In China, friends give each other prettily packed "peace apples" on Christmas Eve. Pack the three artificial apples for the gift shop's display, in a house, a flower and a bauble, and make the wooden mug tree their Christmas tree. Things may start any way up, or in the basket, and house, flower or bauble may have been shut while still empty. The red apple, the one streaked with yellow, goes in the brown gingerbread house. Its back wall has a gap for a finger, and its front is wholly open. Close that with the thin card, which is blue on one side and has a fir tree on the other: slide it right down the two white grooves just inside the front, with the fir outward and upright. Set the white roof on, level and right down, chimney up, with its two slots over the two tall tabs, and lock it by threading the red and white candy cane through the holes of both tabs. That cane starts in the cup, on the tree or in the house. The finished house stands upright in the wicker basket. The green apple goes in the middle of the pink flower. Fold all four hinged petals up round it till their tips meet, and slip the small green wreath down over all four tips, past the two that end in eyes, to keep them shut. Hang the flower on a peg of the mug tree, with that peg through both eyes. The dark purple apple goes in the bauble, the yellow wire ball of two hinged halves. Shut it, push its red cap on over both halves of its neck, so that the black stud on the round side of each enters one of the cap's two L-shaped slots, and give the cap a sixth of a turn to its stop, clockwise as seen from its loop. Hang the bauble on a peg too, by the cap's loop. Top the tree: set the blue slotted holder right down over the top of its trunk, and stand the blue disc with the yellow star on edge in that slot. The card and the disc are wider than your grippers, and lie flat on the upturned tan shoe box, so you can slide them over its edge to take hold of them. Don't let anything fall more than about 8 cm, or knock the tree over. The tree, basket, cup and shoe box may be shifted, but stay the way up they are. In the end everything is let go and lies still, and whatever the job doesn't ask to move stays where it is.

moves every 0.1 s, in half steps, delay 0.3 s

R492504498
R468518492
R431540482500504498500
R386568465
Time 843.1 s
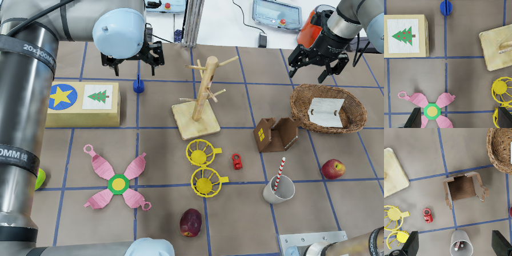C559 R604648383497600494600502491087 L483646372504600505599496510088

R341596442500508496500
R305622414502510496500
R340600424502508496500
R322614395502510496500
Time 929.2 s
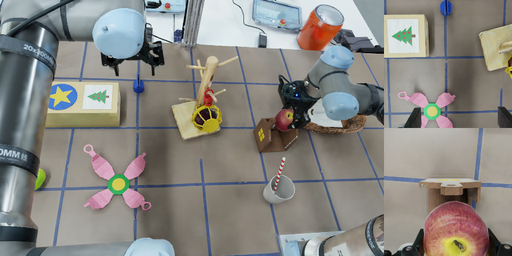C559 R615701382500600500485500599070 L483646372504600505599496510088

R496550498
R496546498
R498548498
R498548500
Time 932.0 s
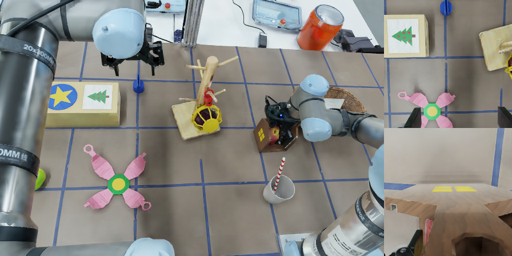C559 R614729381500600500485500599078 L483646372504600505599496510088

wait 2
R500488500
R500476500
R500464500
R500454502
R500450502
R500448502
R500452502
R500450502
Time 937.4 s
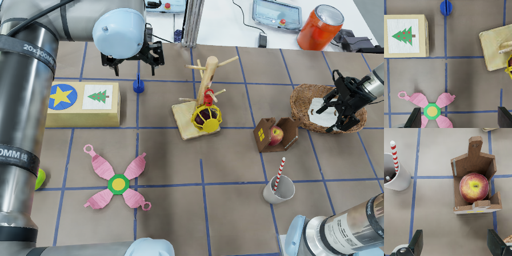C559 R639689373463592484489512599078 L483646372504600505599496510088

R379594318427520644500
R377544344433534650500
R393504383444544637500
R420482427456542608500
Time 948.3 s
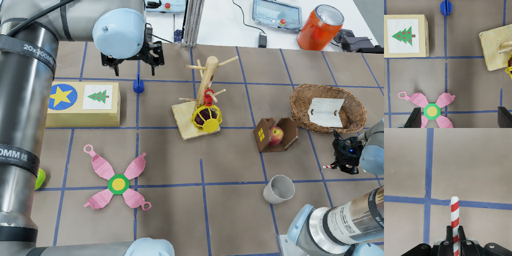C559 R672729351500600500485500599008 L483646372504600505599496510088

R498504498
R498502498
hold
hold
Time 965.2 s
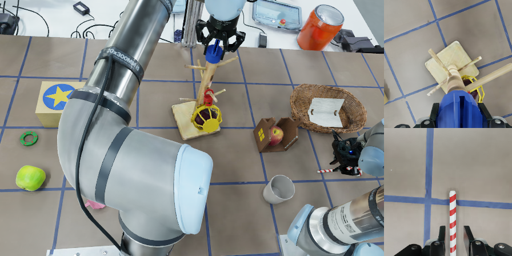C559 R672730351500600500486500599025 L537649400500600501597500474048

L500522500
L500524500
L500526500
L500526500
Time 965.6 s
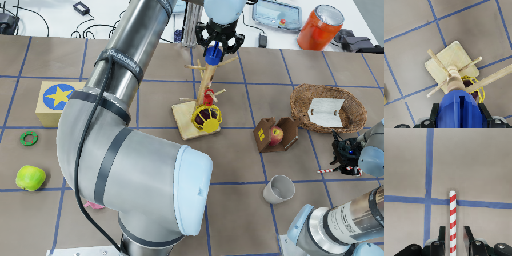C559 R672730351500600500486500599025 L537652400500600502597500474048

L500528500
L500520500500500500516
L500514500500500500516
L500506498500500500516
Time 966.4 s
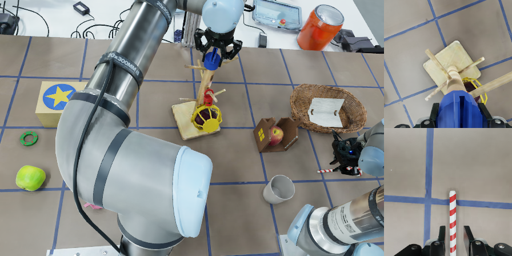C559 R672730351500600500486500599025 L537657400500600501597500474063

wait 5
L500488500
L500476500
L500464500
L500458500
L500456500
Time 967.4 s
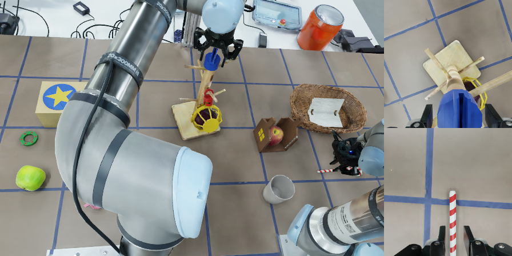C559 R672730351500600500486500599025 L537656400500600501597500474064

L500456502
L500454502
L500460502
L500472500
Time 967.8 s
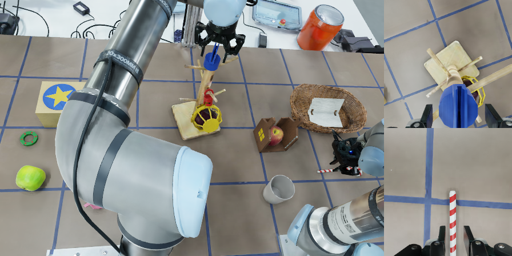C559 R672730351500600500486500599025 L537650400500600502597500474064

L500484500
L500492500
hold
hold
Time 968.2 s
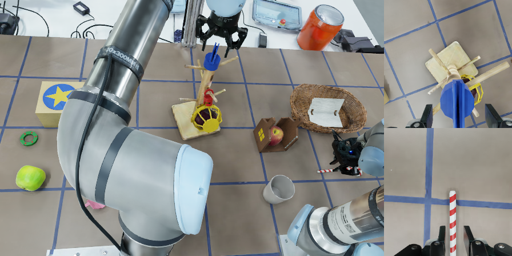C559 R672730351500600500486500599025 L537645400500600502597500474064

hold
hold
hold
hold
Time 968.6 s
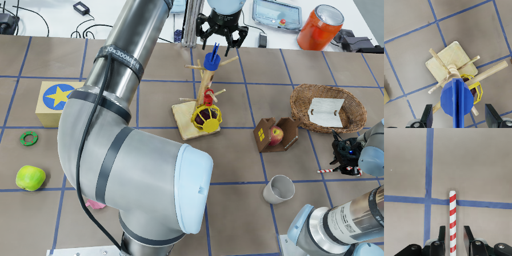C559 R672730351500600500486500599025 L537645400500600502597500474064

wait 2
L489492485
L461470442500496500500
L427448379500492500500
L393432315500488500500
L375434270500486500500
L399452310500488500500
L407470312500490500500
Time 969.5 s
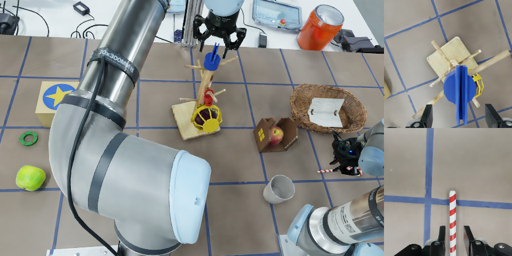C559 R672730351500600500486500599025 L530640388500600501597500477064

L429486350500492500500
L448492393
L468496432
L482498463
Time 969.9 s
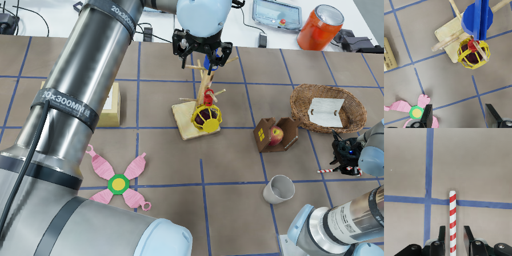C559 R672730351500600500486500599025 L520636367500600501598500481064

L491498481
L494498492
L496498496
hold
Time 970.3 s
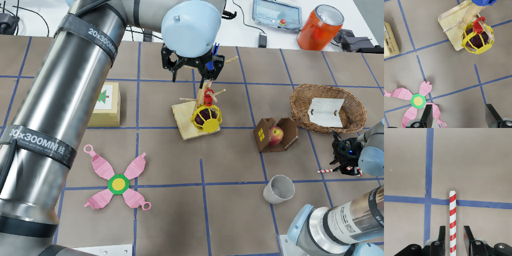C559 R672730351500600500486500599025 L516635359500600501598500482064

hold
hold
L492506506
L467520518
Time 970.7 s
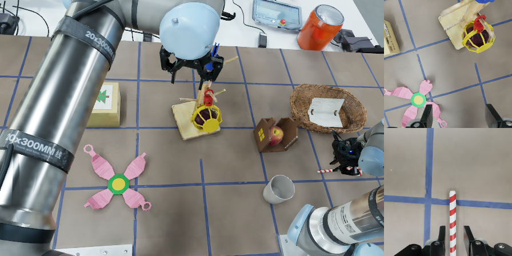C559 R672730351500600500486500599025 L516635359500600501598500482064

L426542534500496500500
L375570549500494500500
L322598556500490500500
L272626555498488500500
L311604539498490500500
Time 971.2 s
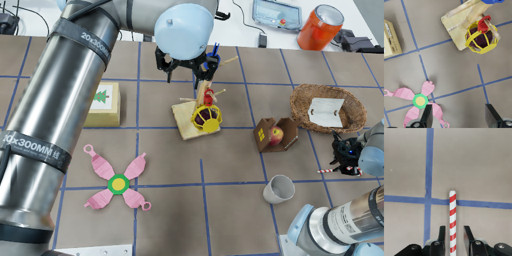C559 R672730351500600500486500599025 L508640362500600501599500484064

L280622525498490500500
L251638503498488500500
L296614496500490500500
L265634472500488500500
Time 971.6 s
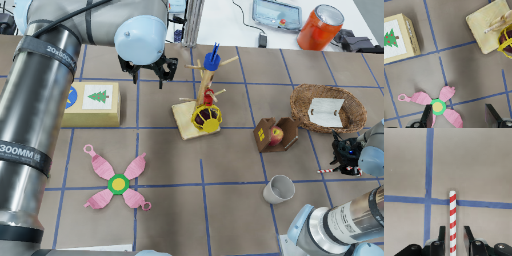C559 R672730351500600500486500599025 L486651368500600500599500488064

L327600472500492500500
L297622446500490500500
L275640414500488500500
L316616425500490500500
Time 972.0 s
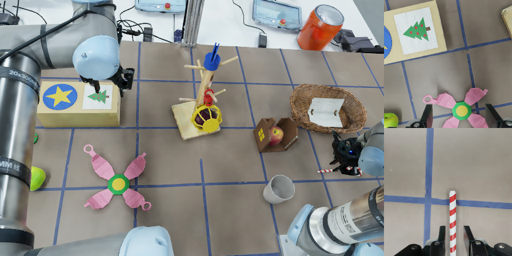C559 R672730351500600500486500599025 L458667367499600500600501492064

L304632394500488500500
L307640368498488500500
L350612389498490498500
L356618367500490498500
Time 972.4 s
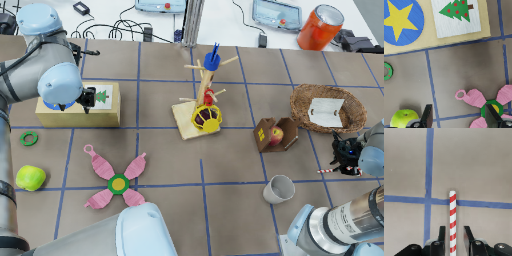C559 R672730351500600500486500599025 L434681358499600500600501497064

L370618356500490498500
L381618347500488500500
L399612350500490500500
L424594369500490500500
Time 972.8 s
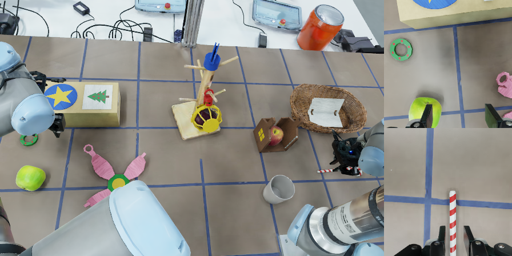C559 R672730351500600500486500599025 L414696343500600500600500502064

L448570401500494500500
L470546434
L484526463
L493514482
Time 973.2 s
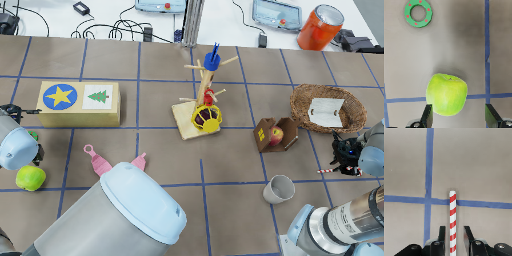C559 R672730351500600500486500599025 L402709326500600500600500506064

L496506492
L500504498
hold
hold
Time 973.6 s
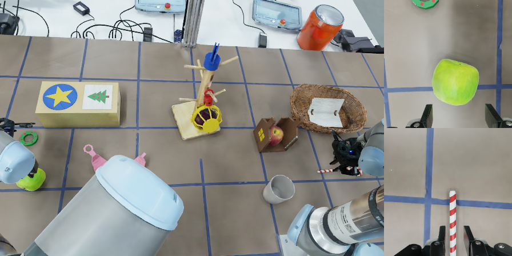C559 R672730351500600500486500599025 L401712321500600500600500507064

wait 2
L500510506500500500519
L499520512500500500519
L499530518500500500519
L499538520500500500519
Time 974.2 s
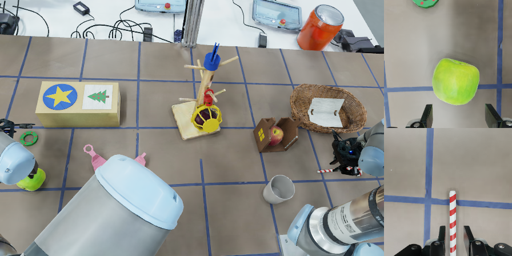C559 R672730351500600500486500599025 L401712321500600500600500507064

L499540522500500500509
L499544518500500500505
L499546516500500500506
L499548512500500500506
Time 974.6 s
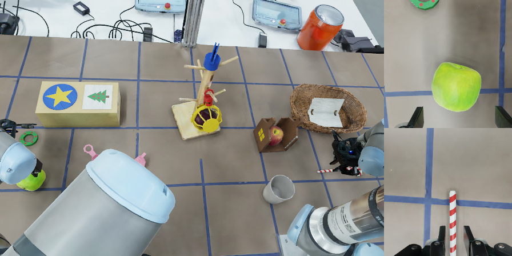C559 R672730351500600500486500599025 L400716323500600500600500507083

L499548510500500500506
L500538508
L500538506
L500538504
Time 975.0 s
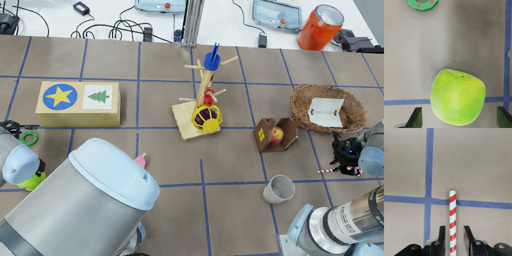C559 R672730351500600500486500599025 L400721325500600500600500507088

L500542502
L502546500
L502538500
L502526500500500500460
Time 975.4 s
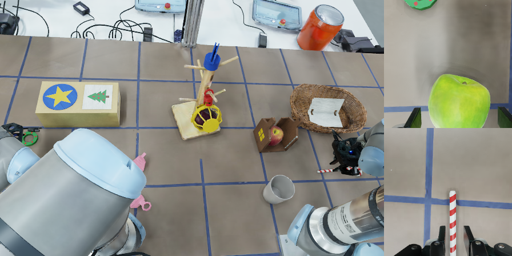C559 R672730351500600500486500599025 L400726326500600500600500507088

L500516500500500500460
L500508500500500500460
hold
L500502500500500500460
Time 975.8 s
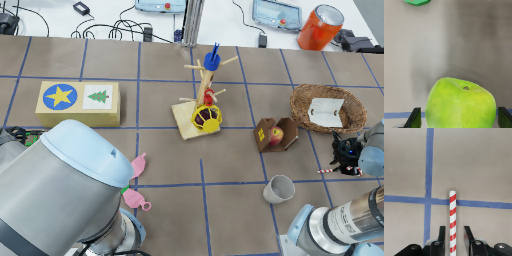C559 R672730351500600500486500599025 L400731326500600500600500507084

L502498498498500498460
L502498498498500498460
L502498498498500498460
hold
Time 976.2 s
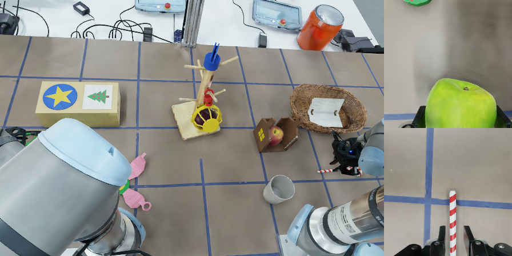C559 R672730351500600500486500599025 L400731326500600500600500507077

hold
hold
hold
L500488500
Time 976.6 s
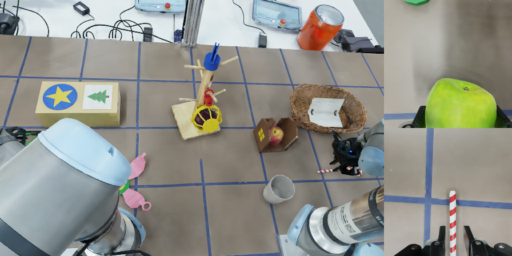C559 R672730351500600500486500599025 L400730326500600500600500507077

L500476500
L498464502
L498456502
L498452502
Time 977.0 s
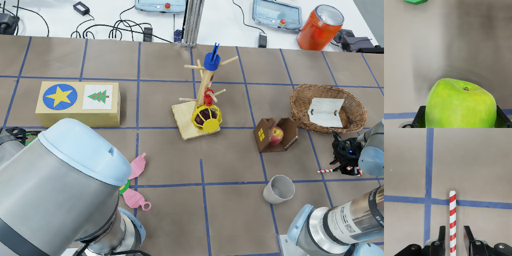C559 R672730351500600500486500599025 L400729325501600499600499507077

L498462500
L500460500
L500460500
L498456500
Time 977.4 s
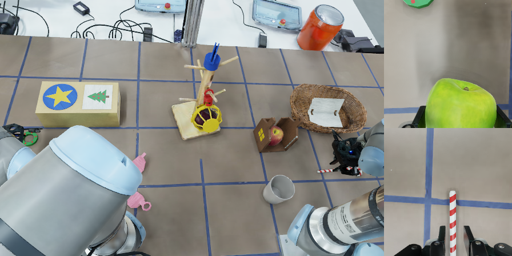C559 R672730351500600500486500599025 L400724326501600499600499507077

L498452502
L498450502
L498462502
L498474500
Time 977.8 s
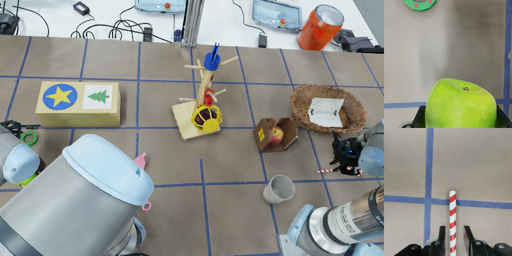C559 R672730351500600500486500599025 L400720326501600499600499507077

L498484500
L498492500
L498494500
L498496500
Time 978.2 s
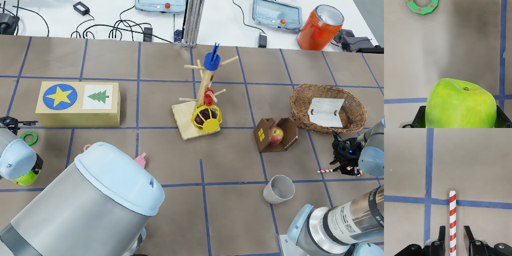C559 R672730351500600500486500599025 L400716326501600499600499507077

L498498502
hold
L516498507
L559490524
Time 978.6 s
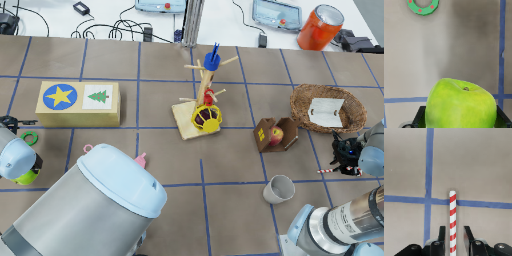C559 R672730351500600500486500599025 L400715326501600499600499507077

L622478541
L695466550
L758458545
L717466531
L742464512
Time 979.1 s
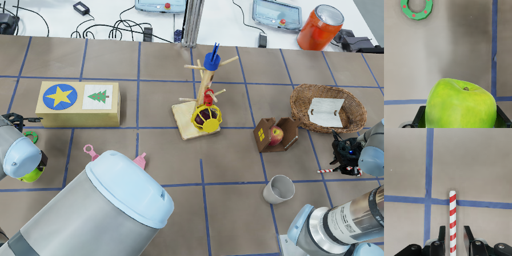C559 R672730351500600500486500599025 L409713329500600500600500507077

L751464487
L699472482
L702474464
L679478453
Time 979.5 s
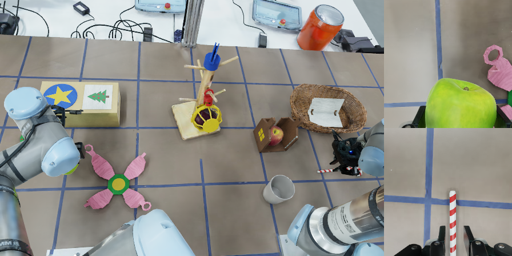C559 R672730351500600500486500599025 L441708333500600500600500507077

L649482455
L604488464
L564494474
L535498484
